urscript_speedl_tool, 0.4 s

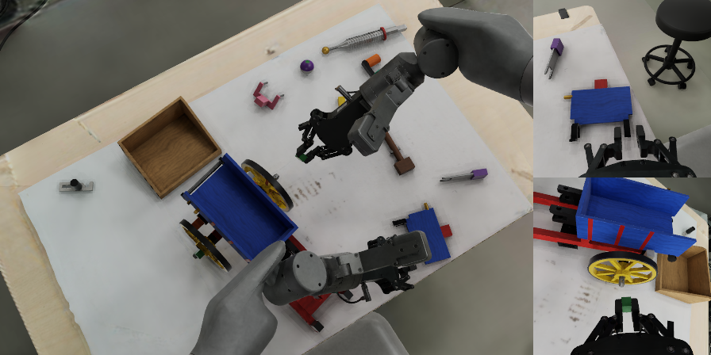R 66 922 346, -69 60 -40, -71 -48 51, 10. L 231 995 178, 77 60 21, 25 1 -97, 18. Camera 1038, 0 95 31, 100 0 0

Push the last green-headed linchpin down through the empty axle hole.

speedl(in_tool([0.023, 0.012, 0.054, 0.03, 0.23, 0.32]), a=5) # right
rq_move(255) # right
speedl(in_tool([-0.001, -0.001, 0.001, 0.01, -0.01, 0.00]), a=5) # left
rq_move(193) # left
